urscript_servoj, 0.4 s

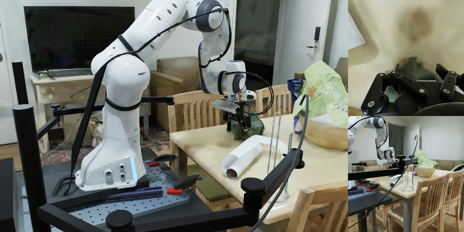R joints 7 45 13 -104 -22 153 21, 620 219 33, 9 1 -100, -22 98 -1, 88. Camera -256 -889 571, 42 85 -31, 90 -44 0
servoj([0.1176, 0.7871, 0.2228, -1.8219, -0.3857, 2.6641, 0.3708])
rq_move(1)

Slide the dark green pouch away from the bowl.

servoj([0.1139, 0.7540, 0.2342, -1.8359, -0.3723, 2.6363, 0.3610])
rq_move(0)
